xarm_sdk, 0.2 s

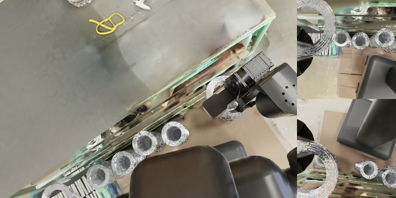R 217 -191 -33, -18 8 -98, 92 36 -14, 23. L 46 457 -41, 1 -2 -100, -96 -29 0, 23. Camera 147 -58 853, 19 14 -97, -30 -94 -19
right.set_servo_cartesian([217.4, -190.7, -33.3, -171.8, -7.9, 110.0])
right.set_gripper_position(204)
left.set_servo_cartesian([45.8, 456.9, -41.0, 180.0, -1.2, -72.9])
left.set_gripper_position(204)

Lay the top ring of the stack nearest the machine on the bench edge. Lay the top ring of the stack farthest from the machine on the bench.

right.set_servo_cartesian([228.7, -179.6, 33.1, -172.6, -8.3, 115.1])
right.set_gripper_position(5)
left.set_servo_cartesian([49.0, 461.2, 19.1, 180.1, -0.2, -74.4])
left.set_gripper_position(0)
